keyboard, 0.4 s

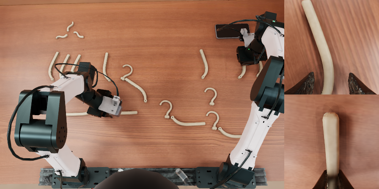R 394 916 435, 0 100 0, 100 0 5, 11. L -144 912 233, 46 87 -18, -35 -1 -94, 39. Camera 930, -3 95 31, 100 3 0

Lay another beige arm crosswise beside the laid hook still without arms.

R> a1 r24 s5 e11 x11 L> d2 r23 w6 i1 e2
